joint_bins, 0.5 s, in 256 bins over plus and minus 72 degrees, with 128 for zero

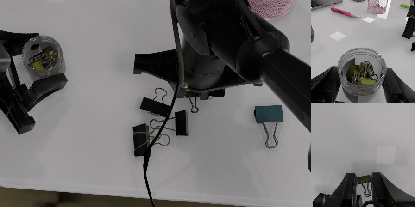R joints 32 118 -83 0 54 39, 334 -74 14, 0 0 -100, -4 -100 0, 17. L joints -1 121 -40 66 -57 -22, 353 126 28, 50 -76 -41, -83 -56 2, 49. Camera 10 1 853, 34 -3 -94, 5 -100 5

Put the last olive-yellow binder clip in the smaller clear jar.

131 120 118 126 143 132 33 128 128 128 128 128 128 124
